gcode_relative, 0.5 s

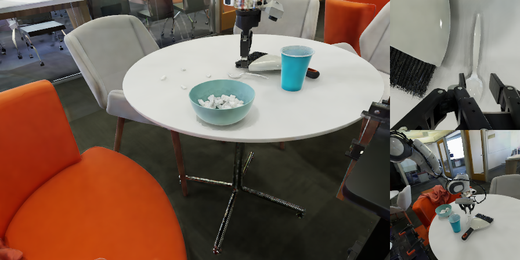R 632 -113 57, -1 2 -100, -47 88 2, 36. Camera 175 601 372, 58 -57 -58, -73 -68 -7

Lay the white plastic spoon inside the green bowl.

G91 G1 X-4.1 Y-1.0 Z-11.9 A-0.2 B0.2 C-0.4 S35.6
